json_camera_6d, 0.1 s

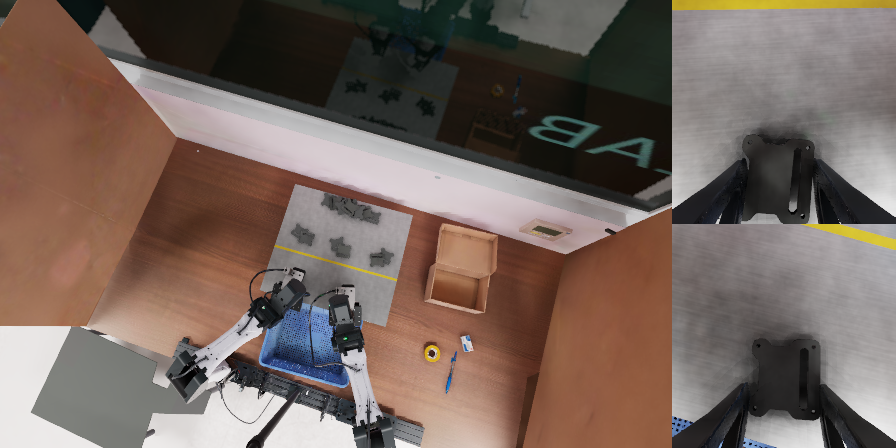R 29 265 1307, 1 -23 97, 100 0 -1, 45. L -136 214 1322, 20 -18 96, 94 30 -14, 42. Camera 1475, -1 -27 -96
{"right": {"position": [0.029, 0.265, 1.307], "rotation": [-0.005, -0.973, -0.232, 1.000, -0.002, -0.013], "gripper": 0.045}, "left": {"position": [-0.136, 0.214, 1.322], "rotation": [0.261, -0.936, -0.235, 0.944, 0.299, -0.142], "gripper": 0.042}}

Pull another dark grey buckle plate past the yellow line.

{"right": {"position": [0.016, 0.269, 1.294], "rotation": [0.073, -0.955, -0.288, 0.997, 0.070, 0.022], "gripper": 0.000}, "left": {"position": [-0.131, 0.218, 1.316], "rotation": [0.398, -0.869, -0.294, 0.865, 0.462, -0.196], "gripper": 0.000}}
